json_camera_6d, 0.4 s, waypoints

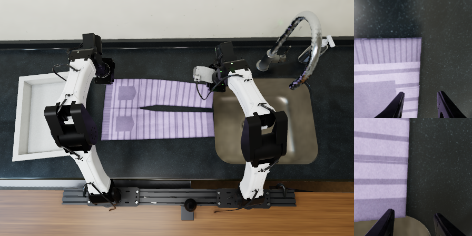R 138 -158 902, -22 -1 98, 7 -100 0, 33. L -282 -181 926, 4 3 100, 5 -100 2, 34. Camera 915, -3 -24 -97
{"right": {"position": [0.138, -0.158, 0.902], "rotation": [-0.974, -0.066, -0.217, 0.068, -0.998, 0.000], "gripper": 0.033}, "left": {"position": [-0.282, -0.181, 0.926], "rotation": [-0.998, -0.049, 0.039, 0.050, -0.998, 0.024], "gripper": 0.034}}

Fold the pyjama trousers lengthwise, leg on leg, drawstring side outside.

{"right": {"position": [0.130, -0.151, 0.940], "rotation": [-0.973, -0.135, -0.188, 0.131, -0.991, 0.034], "gripper": 0.034}, "left": {"position": [-0.284, -0.174, 0.958], "rotation": [-0.999, -0.016, 0.031, 0.018, -0.999, 0.040], "gripper": 0.034}}
